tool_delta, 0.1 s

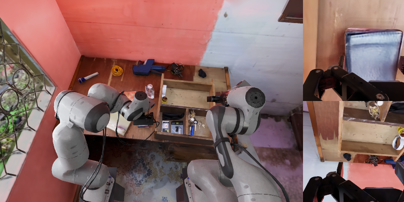R 346 832 481, -1 87 49, -100 -1 0, 88. L -61 1212 528, 0 100 0, -100 0 -1, 88. Camera 1224, 0 87 49, 100 0 0

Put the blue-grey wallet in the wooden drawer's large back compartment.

L499499507500500500498
